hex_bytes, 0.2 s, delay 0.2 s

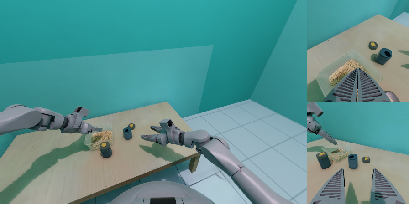R -43 565 532, -72 42 55, 61 0 79, 83. L -344 570 563, 32 77 56, 91 -8 -41, 0. Base. Camera 685, -1 54 84, 100 1 0

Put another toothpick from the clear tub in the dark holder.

8008008008008008004EE8678E97C58F98F079DFFF800800800
